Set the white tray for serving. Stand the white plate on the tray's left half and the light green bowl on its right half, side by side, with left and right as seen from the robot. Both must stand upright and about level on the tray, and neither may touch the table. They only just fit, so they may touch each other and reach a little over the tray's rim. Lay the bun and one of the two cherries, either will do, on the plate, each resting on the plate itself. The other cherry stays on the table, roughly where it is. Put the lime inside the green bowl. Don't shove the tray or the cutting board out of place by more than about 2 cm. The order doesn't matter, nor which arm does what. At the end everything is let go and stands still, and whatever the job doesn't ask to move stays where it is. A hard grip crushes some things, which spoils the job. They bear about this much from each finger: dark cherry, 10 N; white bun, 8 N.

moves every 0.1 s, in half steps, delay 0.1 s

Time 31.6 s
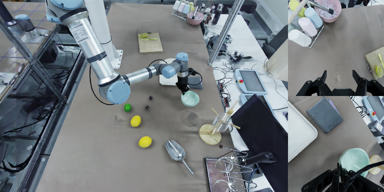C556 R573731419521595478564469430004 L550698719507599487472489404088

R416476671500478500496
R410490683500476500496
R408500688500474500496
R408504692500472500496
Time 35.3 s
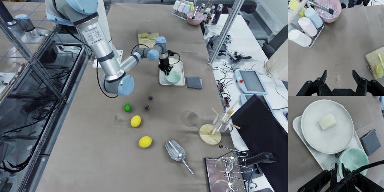C556 R548741474526595483579469447019 L550698719507599487472489404088

hold
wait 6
R499488503
R495476504
R480450501500500500540
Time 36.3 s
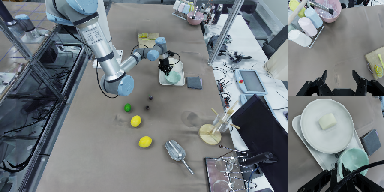C556 R547741474526595483579469447019 L550698719507599487472489404088

R464426495501500502540
R432424459502498504540
R402428425503498507540
R379448391507498510540
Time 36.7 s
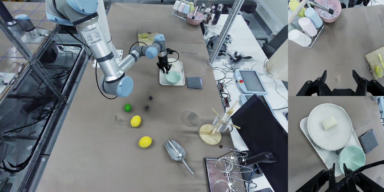C556 R542733471525595483579470447047 L550698719507599487472489404088

R365464370508498512530
R358478355509498514518
R354486348509496514518
R353490346510496515508
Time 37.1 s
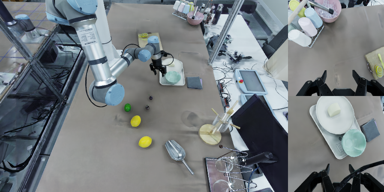C556 R525730455520597486581476447076 L550698719507599487472489404088

R353494344511496515500
R353494344512496516500
R352496343512496516500
R352494343512496516500
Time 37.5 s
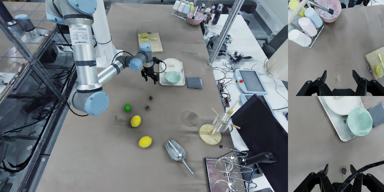C556 R507730436514599491583484447077 L550698719507599487472489404088

R352496343510496517500
R352494343510496517500
R353496344510496515500
R361496353509498514500
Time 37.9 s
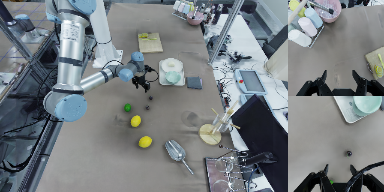C556 R490730417507600496585492448077 L550698719507599487472489404088

R369496361508498512500
R388496381507498510500
R403496398506498508500
R426496424505498506500
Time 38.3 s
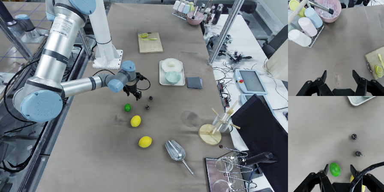C556 R475730401502600499586498449077 L550698719507599487472489404088

R444498443
R465498464
R479500479
R489500490
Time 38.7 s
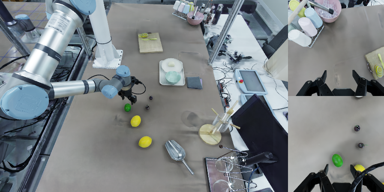C556 R468729394500600500586500449077 L550698719507599487472489404088

R496500495
hold
hold
hold
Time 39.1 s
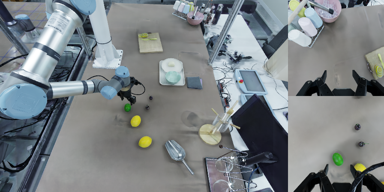C556 R468729394500600500586500449077 L550698719507599487472489404088

R500510500500494500500
R498520501500490500500
R499546503500470500500
R498570505500450500500
R498582505500446500500
R498590505500450500500
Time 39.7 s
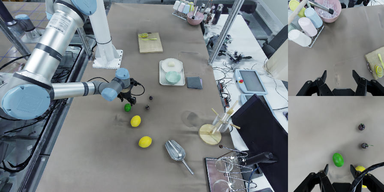C556 R467735394500600500592500461077 L550698719507599487472489404088

R500582504500464500500
R500572504500478500500
R502556504500488500500
R502542504500494500500
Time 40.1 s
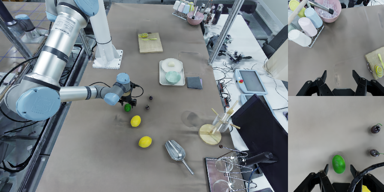C556 R467745394500600500597500475077 L550698719507599487472489404088

R502526504
R502516504
R502508504
R502504504
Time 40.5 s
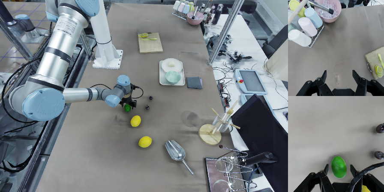C556 R467748394499600500597501476077 L550698719507599487472489404088

R502502504
R502502504
hold
hold
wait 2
